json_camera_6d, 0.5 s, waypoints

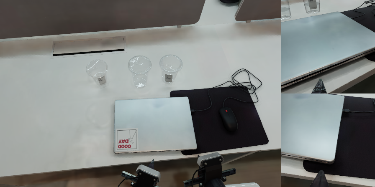R 208 231 692, -19 -53 83, 97 -21 8, 0. L 43 252 706, 36 -67 64, 93 33 -18, 0. Camera 790, -2 -47 -88
{"right": {"position": [0.208, 0.231, 0.692], "rotation": [-0.133, -0.820, -0.557, 0.973, -0.214, 0.083], "gripper": 0.000}, "left": {"position": [0.043, 0.252, 0.706], "rotation": [0.089, -0.663, -0.744, 0.928, 0.326, -0.179], "gripper": 0.000}}

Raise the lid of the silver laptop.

{"right": {"position": [0.208, 0.231, 0.692], "rotation": [-0.124, -0.821, -0.558, 0.975, -0.206, 0.087], "gripper": 0.000}, "left": {"position": [0.039, 0.250, 0.739], "rotation": [0.085, -0.716, -0.693, 0.958, 0.251, -0.142], "gripper": 0.000}}
